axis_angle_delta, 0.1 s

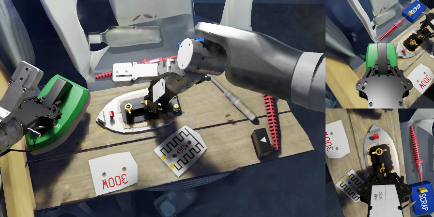R 486 16 114, 8 42 -90, 98 -19 -1, 16. L 502 230 191, 54 -46 -71, -65 -76 0, 22. Camera 124 68 1119, 32 -7 -95, -22 -97 0

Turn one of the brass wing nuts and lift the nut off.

right position: 0.2 -0.1 0.0; rotation: -0.07 -0.02 1.00 6.5; gripper: 0.0
left rotation: -0.53 0.16 -0.83 0.1; gripper: 0.0
